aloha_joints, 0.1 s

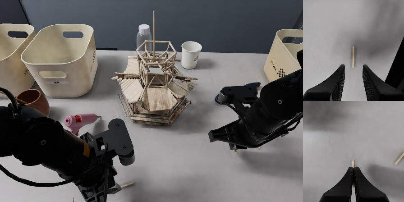R joints 30 90 -37 -5 27 19, 256 -202 49, 25 5 -97, 12 -99 -2, 3. L joints -57 85 -32 -18 24 33, 158 77 50, 15 -34 -93, -93 -38 -1, 27. Camera -18 -2 463, 71 0 -71, 2 -100 1
[-1.002, 1.484, -0.564, -0.306, 0.419, 0.581, 0.27, 0.515, 1.572, -0.640, -0.081, 0.472, 0.329, 0.03]

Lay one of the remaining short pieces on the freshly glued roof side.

[-1.005, 1.483, -0.566, -0.326, 0.421, 0.598, 0.26, 0.608, 1.507, -0.749, -0.091, 0.601, 0.431, 0.00]
